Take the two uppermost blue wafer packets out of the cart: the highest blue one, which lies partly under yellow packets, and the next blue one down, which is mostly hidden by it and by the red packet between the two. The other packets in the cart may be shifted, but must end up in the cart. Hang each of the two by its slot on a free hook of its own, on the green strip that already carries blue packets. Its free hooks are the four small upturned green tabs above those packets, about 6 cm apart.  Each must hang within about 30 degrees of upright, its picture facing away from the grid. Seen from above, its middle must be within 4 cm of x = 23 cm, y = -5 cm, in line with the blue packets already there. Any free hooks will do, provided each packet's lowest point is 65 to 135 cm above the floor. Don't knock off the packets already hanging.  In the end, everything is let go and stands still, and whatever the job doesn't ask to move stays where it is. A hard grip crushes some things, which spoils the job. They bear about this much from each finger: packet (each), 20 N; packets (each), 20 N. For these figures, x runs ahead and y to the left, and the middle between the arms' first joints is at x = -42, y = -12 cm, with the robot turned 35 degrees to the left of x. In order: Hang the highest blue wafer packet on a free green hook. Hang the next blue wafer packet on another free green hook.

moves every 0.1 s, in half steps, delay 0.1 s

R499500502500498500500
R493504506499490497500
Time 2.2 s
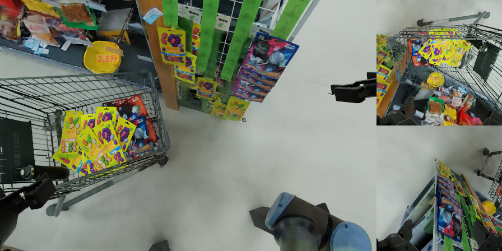C576 R593644306485589543405500469087 L419639251487587547405502470087

R485506513499480493500
R476510520499468488500
R466514527500458485500
R455520532499448482500
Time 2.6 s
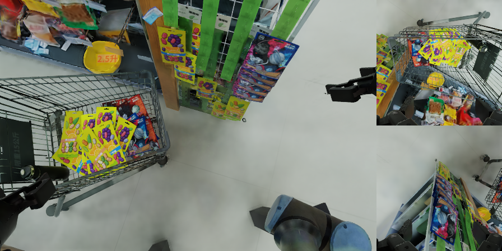C576 R589646309483590540412505452087 L419639251487587547405502470087

R443524538498440479500
R434530540499432478500
R422538542500424476500
R409544542501418474500
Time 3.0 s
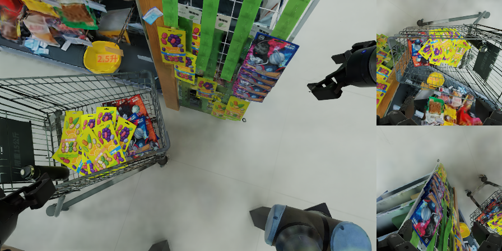C576 R577652316481593532441515420087 L419639251487587547405502470087

R394550540501414474500
R382556535503410475500
R370564527503406475500
R359570520504402476500
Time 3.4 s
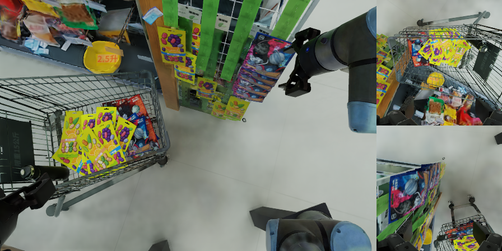C576 R556662323481596521497521402087 L419639251487587547405502470087

R351576510504402476500
R345580499504402476500
R342586486504402476500
R341588473505402478500
